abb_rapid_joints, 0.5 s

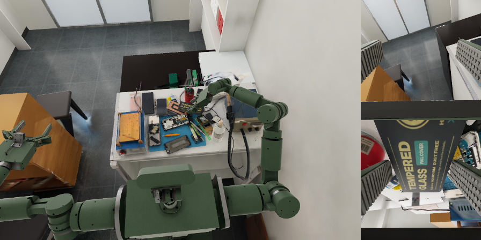R joints -137 -88 131 -70 -12 -47 -40, 616 -146 78, 23 49 -84, -93 38 -3, 73. L joints -138 1 58 -128 83 -99 159, 340 511 444, 94 1 -35, -10 -95 -29, 85. Camera -123 -32 1125, 53 -4 -85, -9 -100 -1
T_ROB_R: MoveAbsJ [-137.2,-87.6,131.3,-69.7,-12.3,-46.6,-39.6], vmax, fine, tool0;
T_ROB_R: g_MoveTo 72.7;
T_ROB_L: MoveAbsJ [-137.6,0.6,57.6,-128.4,83.2,-98.7,158.6], vmax, fine, tool0;
T_ROB_L: g_MoveTo 85.2;

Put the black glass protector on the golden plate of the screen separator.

T_ROB_R: MoveAbsJ [-132.7,-109.5,143.9,-59.1,-19.0,-45.7,-12.6], vmax, fine, tool0;
T_ROB_R: g_MoveTo 65.4;
